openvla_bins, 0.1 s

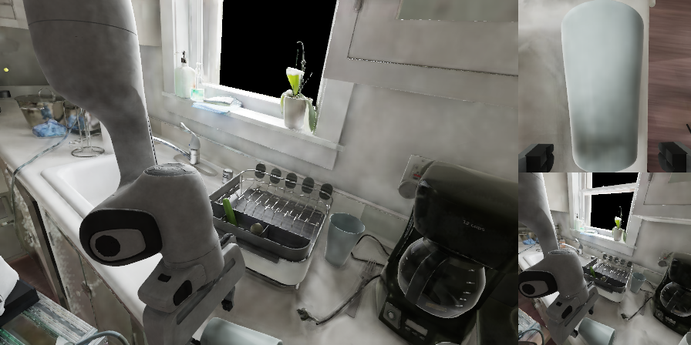R -82 263 440, 16 95 28, -49 32 -81, 78. Camera 496, 12 -90 -43

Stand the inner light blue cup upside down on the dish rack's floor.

129 135 130 128 128 128 255
